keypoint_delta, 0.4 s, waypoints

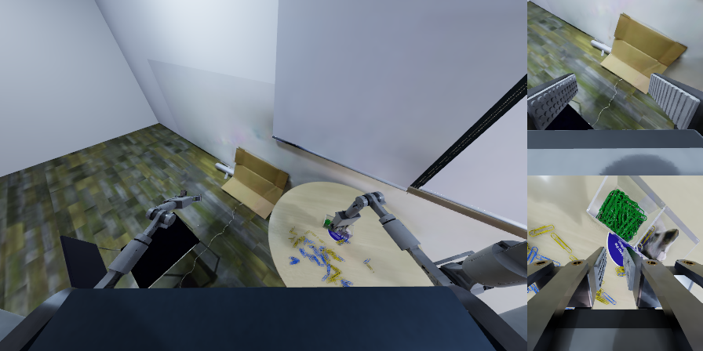R 412 816 390, 6 99 12, 99 -8 14, 22. L -431 720 554, 3 65 76, 100 -3 -1, 81. Base. Camera 904, 0 70 71, 100 1 0

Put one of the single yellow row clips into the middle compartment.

R444502490512500439498502490 B500500500
